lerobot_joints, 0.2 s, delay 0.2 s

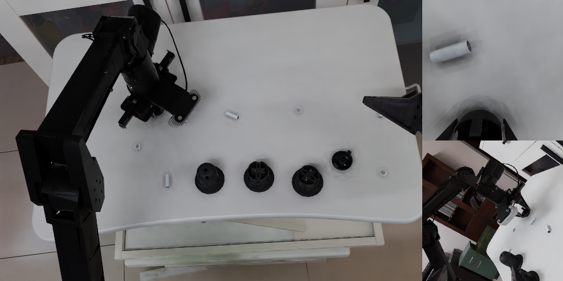R joints 4 96 46 65 -72 71, 357 -124 179, 28 96 4, 49 -11 -86, 49. L joints -7 124 116 -71 -2 115, 443 255 19, 1 1 -100, -87 50 0, 35. Camera 0 11 849, 40 14 -90, 5 -99 -13
{"right_j1.pos": 4.0, "right_j2.pos": 96.4, "right_j3.pos": 45.9, "right_j4.pos": 65.4, "right_j5.pos": -72.3, "right_j6.pos": 71.0, "right_grip.pos": 56, "left_j1.pos": -7.2, "left_j2.pos": 124.5, "left_j3.pos": 116.2, "left_j4.pos": -71.1, "left_j5.pos": -2.3, "left_j6.pos": 114.5, "left_grip.pos": 40}

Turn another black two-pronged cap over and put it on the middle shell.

{"right_j1.pos": 4.0, "right_j2.pos": 96.4, "right_j3.pos": 45.9, "right_j4.pos": 65.4, "right_j5.pos": -72.3, "right_j6.pos": 71.0, "right_grip.pos": 57, "left_j1.pos": -7.2, "left_j2.pos": 124.7, "left_j3.pos": 116.8, "left_j4.pos": -71.5, "left_j5.pos": -2.3, "left_j6.pos": 114.5, "left_grip.pos": 0}
